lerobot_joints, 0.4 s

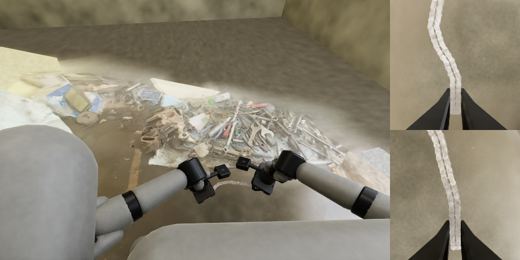R joints -6 47 -38 -113 -7 58 -38, 415 -171 95, 11 18 -98, 86 -51 0, 12. L joints -11 29 -54 -107 -9 66 -29, 391 20 96, 10 -24 -97, -91 -40 1, 11. Torso joints 36. Base. Camera 61 59 765, 70 -1 -71, -2 -100 -1
{"right_j1.pos": -6.1, "right_j2.pos": 46.6, "right_j3.pos": -38.3, "right_j4.pos": -112.7, "right_j5.pos": -7.3, "right_j6.pos": 57.7, "right_j7.pos": -37.9, "right_grip.pos": 13, "left_j1.pos": -10.5, "left_j2.pos": 28.7, "left_j3.pos": -53.8, "left_j4.pos": -107.4, "left_j5.pos": -9.1, "left_j6.pos": 65.6, "left_j7.pos": -29.5, "left_grip.pos": 13, "t1.pos": 36.0, "forward.pos": 0.0, "left.pos": 0.0, "turn_left.pos": 0.0}

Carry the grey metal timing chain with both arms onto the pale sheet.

{"right_j1.pos": -10.6, "right_j2.pos": 45.6, "right_j3.pos": -44.7, "right_j4.pos": -117.1, "right_j5.pos": -8.7, "right_j6.pos": 63.3, "right_j7.pos": -39.2, "right_grip.pos": 0, "left_j1.pos": -18.1, "left_j2.pos": 39.8, "left_j3.pos": -55.3, "left_j4.pos": -111.6, "left_j5.pos": -8.0, "left_j6.pos": 58.0, "left_j7.pos": -37.9, "left_grip.pos": 0, "t1.pos": 36.0, "forward.pos": 0.0, "left.pos": 0.1, "turn_left.pos": 0.0}
